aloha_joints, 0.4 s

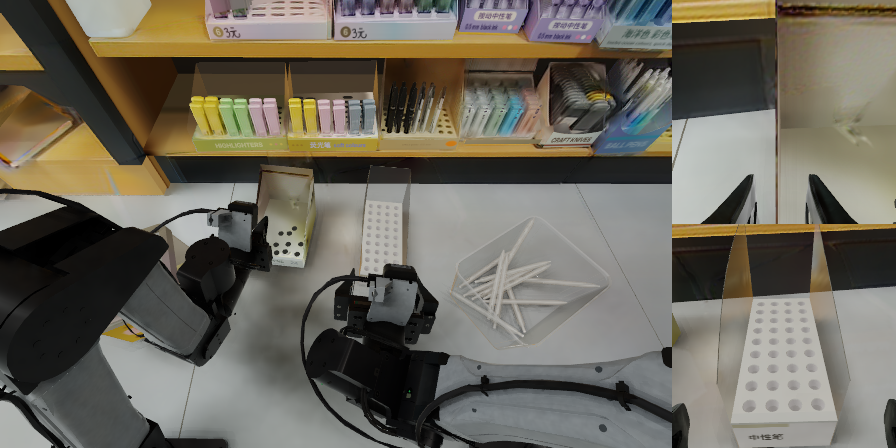R joints 70 92 33 8 70 50, 246 -58 92, 96 -12 -27, -12 -99 1, 98. L joints -20 109 17 79 -10 -2, 379 170 62, 96 -16 -22, -17 -99 0, 26. Camera 25 20 581, 56 0 -83, 0 -100 0
[-0.341, 1.905, 0.302, 1.380, -0.171, -0.042, 0.26, 1.227, 1.613, 0.570, 0.133, 1.213, 0.872, 1.00]

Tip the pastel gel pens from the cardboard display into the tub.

[-0.353, 1.665, 0.265, 1.151, -0.191, -0.052, 0.27, 1.227, 1.613, 0.570, 0.133, 1.213, 0.872, 1.00]
